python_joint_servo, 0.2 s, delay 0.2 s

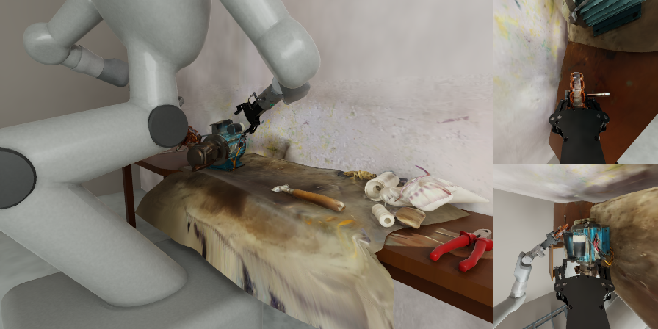R joints 30 21 -57 -79 105 46 -10, 375 107 187, 3 86 -51, 15 -51 -85, 69. L joints 42 46 -22 -97 25 -11 -31, 330 462 129, 68 -14 -72, -73 -25 -63, 30. Camera -341 -796 283, 62 76 -21, 78 -63 0
right.servo_j([0.531, 0.369, -0.987, -1.377, 1.838, 0.809, -0.178])
right.gripper.move(0.069)
left.servo_j([0.740, 0.795, -0.385, -1.685, 0.440, -0.194, -0.533])
left.gripper.move(0.030)

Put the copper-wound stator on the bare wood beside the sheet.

right.servo_j([0.534, 0.370, -0.993, -1.377, 1.842, 0.805, -0.176])
left.servo_j([0.680, 0.765, -0.304, -1.587, 0.489, -0.244, -0.438])
left.gripper.move(0.000)
